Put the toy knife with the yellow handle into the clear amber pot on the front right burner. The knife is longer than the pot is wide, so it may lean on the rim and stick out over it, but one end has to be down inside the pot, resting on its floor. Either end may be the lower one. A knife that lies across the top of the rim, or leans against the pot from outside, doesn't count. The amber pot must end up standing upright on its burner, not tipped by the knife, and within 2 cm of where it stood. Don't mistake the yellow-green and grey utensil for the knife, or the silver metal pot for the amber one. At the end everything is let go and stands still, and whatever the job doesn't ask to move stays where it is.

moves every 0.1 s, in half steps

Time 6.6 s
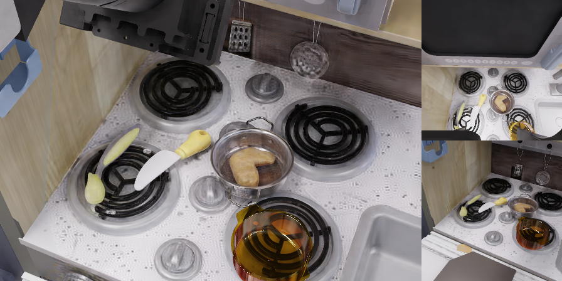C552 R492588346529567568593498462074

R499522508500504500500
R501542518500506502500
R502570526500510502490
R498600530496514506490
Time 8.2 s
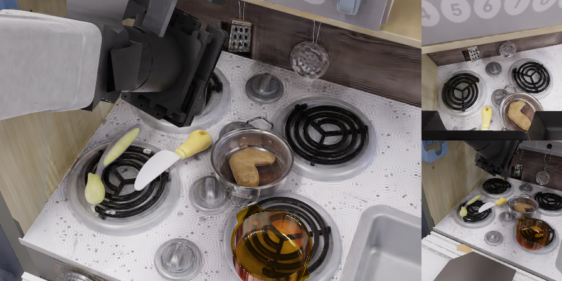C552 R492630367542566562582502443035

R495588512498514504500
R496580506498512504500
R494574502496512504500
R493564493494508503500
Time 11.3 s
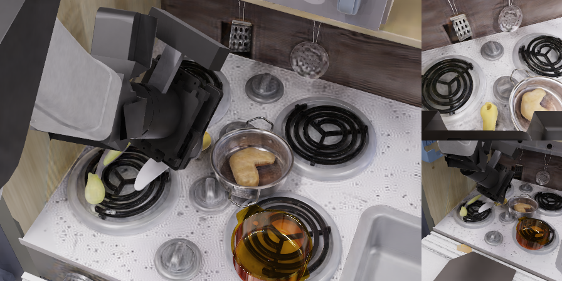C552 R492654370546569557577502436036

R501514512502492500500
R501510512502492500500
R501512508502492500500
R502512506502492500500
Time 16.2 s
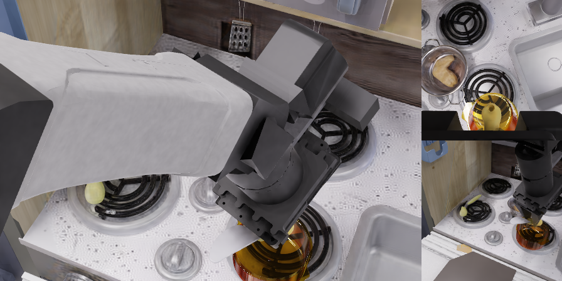C552 R513640331530590532574499432019

R500470496
R498468500
R498468502
R498468502
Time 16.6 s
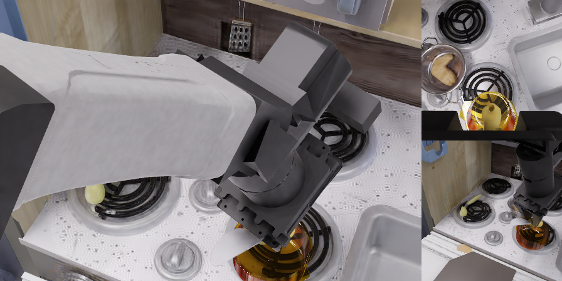C552 R513640330530590532574499433019

R498468502
R500470502
R500478502
R500492500
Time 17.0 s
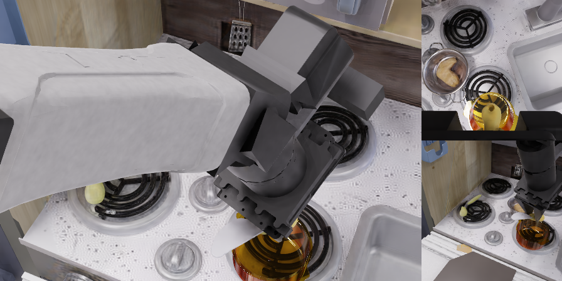C552 R514635331531589534574500433019

R496502498
R496506498
R498504500
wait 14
R498524498498502502490
R496542498
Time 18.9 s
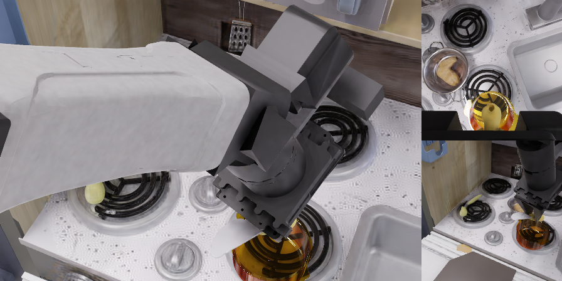C552 R514636330531589533574500433019

R496548496496500504490
R494554496
R498548498
R500540502
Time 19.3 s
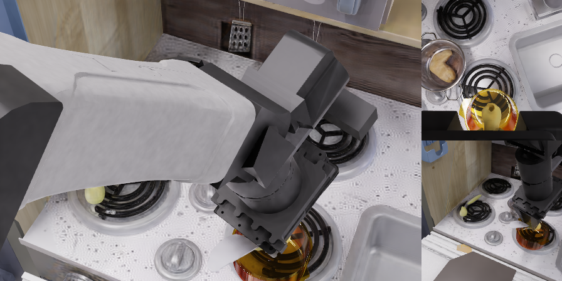C552 R513642329528591531574499433019

R502536502
R502530502
R502528502500502500490
R502528502
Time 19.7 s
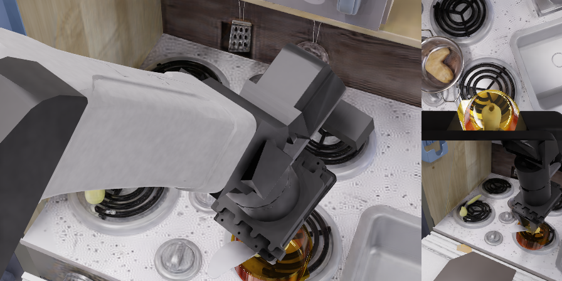C552 R513645329529591531574499433019

R500530500
R500528500
R500522500
R500518500
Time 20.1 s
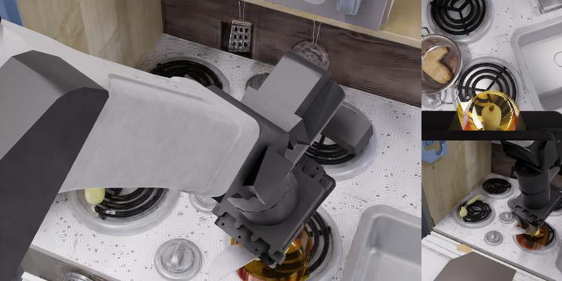C552 R513647329528591531574499433019

R498516500
R498516498
R498516498
R496514496
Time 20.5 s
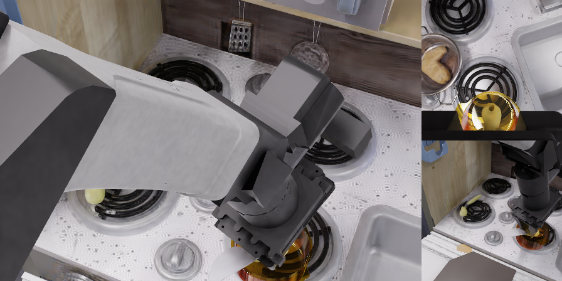C552 R513648329528591531574499433019

R498506498
hold
hold
hold
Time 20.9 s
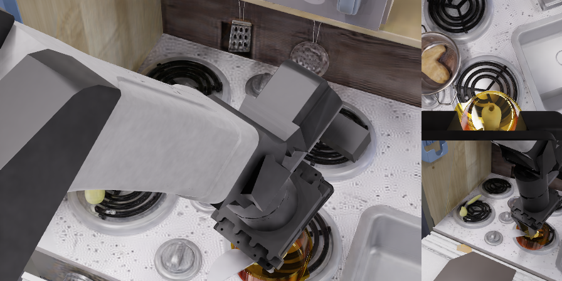C552 R513649329528591531574500433019

hold
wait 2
R500500500500500500514
R500500500500500500512
R500500500500500500512
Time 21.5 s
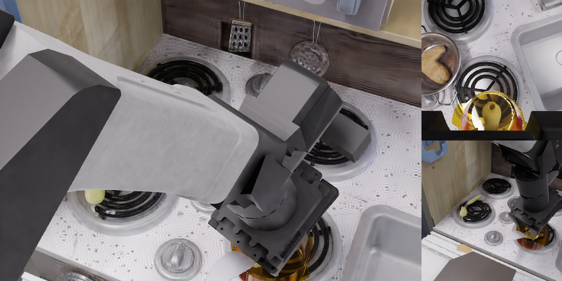C552 R513649329528591531574500433032

hold
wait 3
R496480498
R494460496
R489434489500498500505
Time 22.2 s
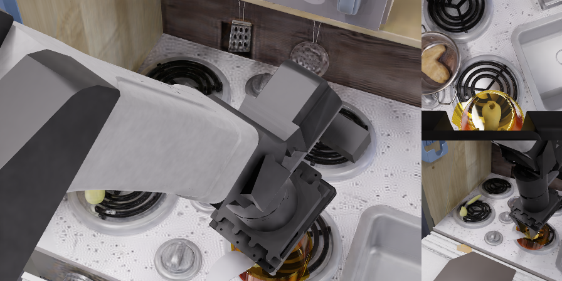C552 R512649329528591530574500432030

R485406485500498500505
R480380478502498500518
R474366472500498498516
R469386467498498500508
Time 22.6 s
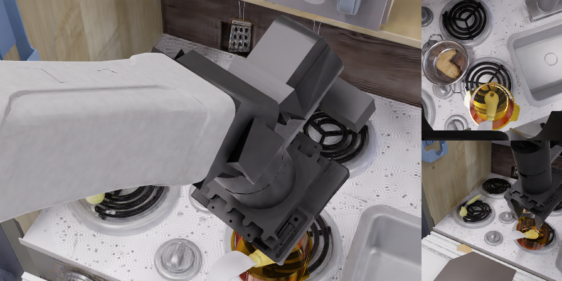C552 R510633327530589533574500432051

R467410463496498504500
R470448469494498505500
R478470476491498507500
R485478485494498503500
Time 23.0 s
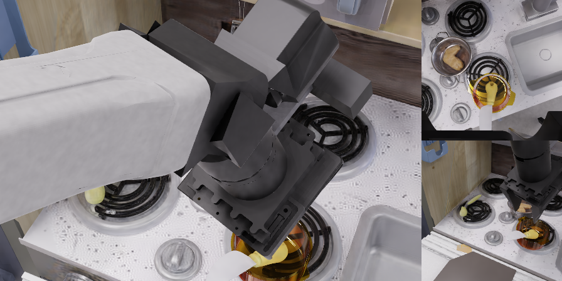C552 R507627323528591531574500432049

R493476493
R496474498
R498474500
R498476500
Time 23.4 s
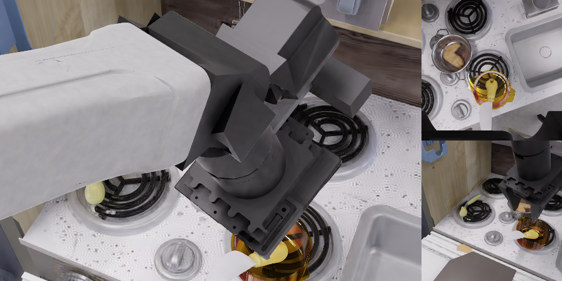C552 R507626323528591530574500433049

R498482500
R498490498
hold
hold
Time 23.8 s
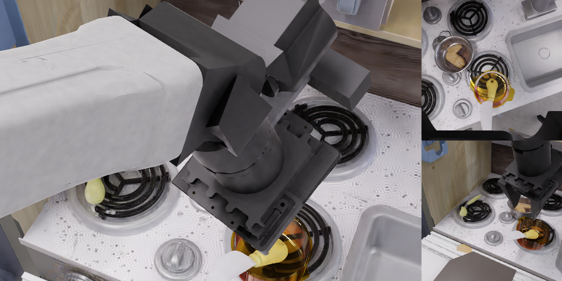C552 R506624323528591530574500433049

hold
hold
hold
hold
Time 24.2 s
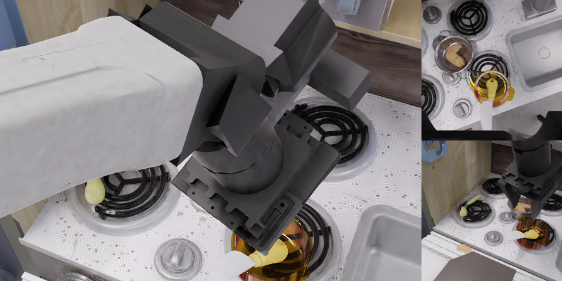C552 R506624323528591530574500433049

hold
hold
hold
hold
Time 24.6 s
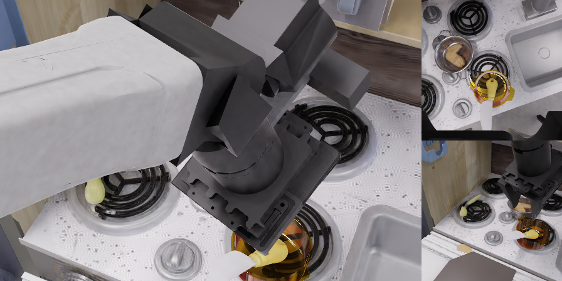C552 R506624323528591530574500433049

hold
hold
hold
hold
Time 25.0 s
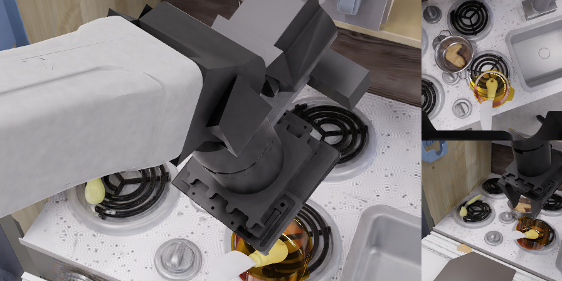C552 R506624323528591530574500433049

done
